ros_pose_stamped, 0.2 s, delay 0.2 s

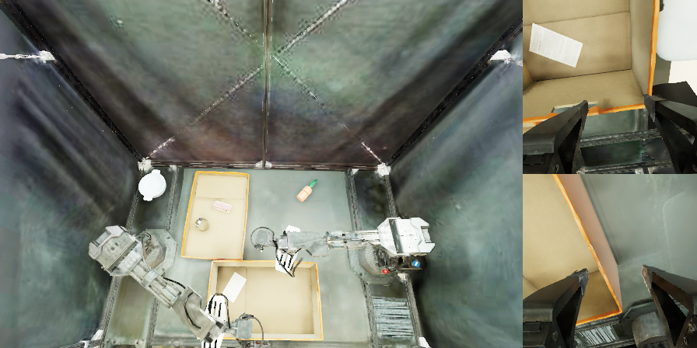R -16 -93 181, 0 -3 -100, 95 -30 1, 58. L -231 144 186, 0 2 -100, -100 5 0, 61. Camera -167 4 1136, 45 1 -90, 2 -100 1
right_pose: {position: {x: -0.0165, y: -0.0927, z: 0.1812}, orientation: {x: 0.807, y: 0.590, z: -0.011, w: 0.012}}
right_gripper: {position: 0.0576}
left_pose: {position: {x: -0.2311, y: 0.1436, z: 0.1859}, orientation: {x: -0.687, y: 0.726, z: 0.007, w: 0.006}}
left_gripper: {position: 0.0605}

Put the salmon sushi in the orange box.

right_pose: {position: {x: 0.0785, y: -0.1244, z: 0.1853}, orientation: {x: 0.943, y: 0.333, z: -0.006, w: 0.003}}
right_gripper: {position: 0.0618}
left_pose: {position: {x: -0.0915, y: 0.1568, z: 0.1965}, orientation: {x: -0.668, y: 0.744, z: 0.003, w: -0.004}}
left_gripper: {position: 0.0614}
